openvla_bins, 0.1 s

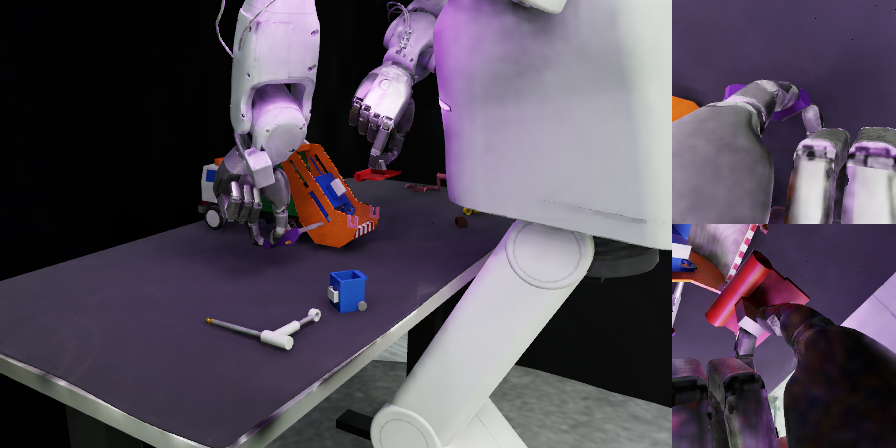R 77 -102 1071, -10 91 39, 71 -21 68, 7, tips -35 -87 194, -32 -100 192, -18 -75 99, 1 -78 91, 19 -87 80. L -110 29 1014, 23 97 10, -83 14 54, 12, tips -39 85 193, -39 105 193, -17 75 101, 3 76 93, 21 82 84. Camera 338, 0 -97 -26

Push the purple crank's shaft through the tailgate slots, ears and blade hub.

128 131 129 129 127 127 0 128 128 128 128 128 128 128 128 128 128 128 128 128 128 128 128 128 128 128 128 128 0 128 128 128 128 128 128 128 128 128 128 128 128 128 128 128
